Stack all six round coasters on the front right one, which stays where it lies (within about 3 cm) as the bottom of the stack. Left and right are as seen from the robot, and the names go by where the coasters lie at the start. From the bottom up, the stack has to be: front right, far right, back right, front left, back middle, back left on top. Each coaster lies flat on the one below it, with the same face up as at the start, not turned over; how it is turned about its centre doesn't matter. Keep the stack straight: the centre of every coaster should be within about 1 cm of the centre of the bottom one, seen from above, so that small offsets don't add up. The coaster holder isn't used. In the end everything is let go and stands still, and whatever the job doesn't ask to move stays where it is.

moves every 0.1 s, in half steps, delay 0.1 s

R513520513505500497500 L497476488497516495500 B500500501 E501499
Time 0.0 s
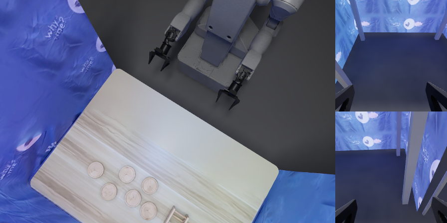C577 R477817393451537421415502553089e568805524 L582819329450538422415499553089e663804465 E500524

R523544533510500494500 L499456475495530489500
R534558543514500492500 L503440463490534485500
R522540531511500495500 L506454468491522489500
R521538530511500495500e504486528 L499456475494524490500
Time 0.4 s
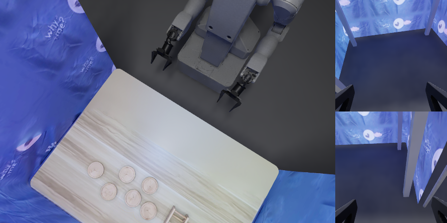C577 R482823397453542422415502552089e570803528 L581811325440539431426506567089e672805454 E500524

R522544536513502494500e504484533 L496452479495532489500
R528554541515500493500 L500436469492536484500
R532562548516500492500 L501422460488536481500e580472359
R531560547516500492500 L493420466490538480500e575462352
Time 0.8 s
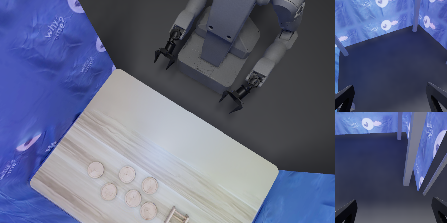C577 R487831402455549425415502553089e572800532 L580802322430543443442512581089e683804437 E500524

R519538531511500495500 L497446476493526485500e555468395
R516538530511500495500 L499440475492528484500e554460389
R521544534511500495500 L497432476491530482500
R518536529510500496500 L501448478492520486500
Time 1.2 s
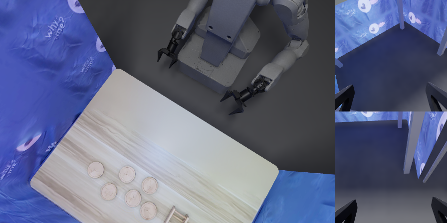C577 R491839407457555429415502553089e574797536 L578791319423548457462519590089e692798416 E500524

R521540534511500495500 L498444478492520486500e538448401
R522542536513500494500 L491440485494524483500
R519538531511500495500 L493448485494522483500e534436399
R518540533511500495500 L491436466489518483500e523428385
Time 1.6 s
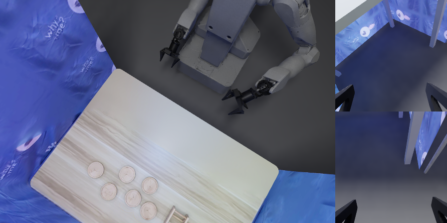C577 R496845412459561432415502552089e576795539 L576780318422554468478525594089e698789398 E500524

R519542535511502495500e499486522 L484440463492520479500
R520538532511502495500e498488520 L482448467493520481500
R526538534513498494500 L477442451493518481500e493416379
R522536536513498494500 L469444442495520477500e481406371
